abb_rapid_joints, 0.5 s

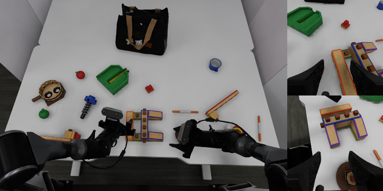R joints 8 87 -19 -90 -37 35, 200 -128 74, 20 68 -71, 96 -27 1, 59. L joints -57 95 -29 -62 -31 26, 267 79 75, 68 -27 -68, -28 -96 10, 56. Camera -3 -9 848, 44 1 -90, 3 -100 0
T_ROB_R: MoveAbsJ [8.0,87.4,-18.9,-89.7,-37.1,34.8], vmax, fine, tool0;
T_ROB_R: g_MoveTo 59.1;
T_ROB_L: MoveAbsJ [-57.3,94.7,-28.8,-61.6,-31.1,26.0], vmax, fine, tool0;
T_ROB_L: g_MoveTo 55.7;

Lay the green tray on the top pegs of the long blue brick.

T_ROB_L: MoveAbsJ [-32.3,95.4,-42.0,-31.0,-1.5,29.7], vmax, fine, tool0;
T_ROB_L: g_MoveTo 57.2;
